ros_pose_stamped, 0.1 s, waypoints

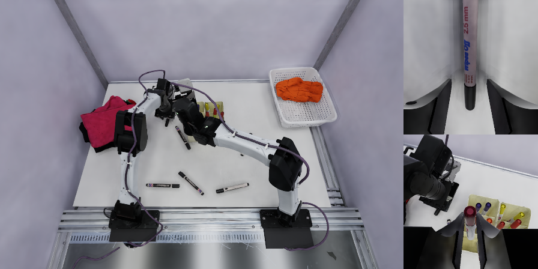R 391 88 275, 95 20 -26, 23 -97 10, 14. L 502 208 18, 38 -5 -93, -14 -99 0, 48. Camera -160 16 970, 51 1 -86, 0 -100 -2
right_pose: {position: {x: 0.3912, y: 0.0877, z: 0.2745}, orientation: {x: -0.784, y: -0.121, z: -0.608, w: 0.032}}
right_gripper: {position: 0.0141}
left_pose: {position: {x: 0.5016, y: 0.2076, z: 0.0183}, orientation: {x: 0.979, y: -0.071, z: 0.193, w: 0.012}}
left_gripper: {position: 0.0477}

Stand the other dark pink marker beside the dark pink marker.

right_pose: {position: {x: 0.3918, y: 0.0873, z: 0.2404}, orientation: {x: -0.784, y: -0.117, z: -0.610, w: 0.030}}
right_gripper: {position: 0.0000}
left_pose: {position: {x: 0.5016, y: 0.2076, z: 0.0183}, orientation: {x: 0.979, y: -0.072, z: 0.193, w: 0.013}}
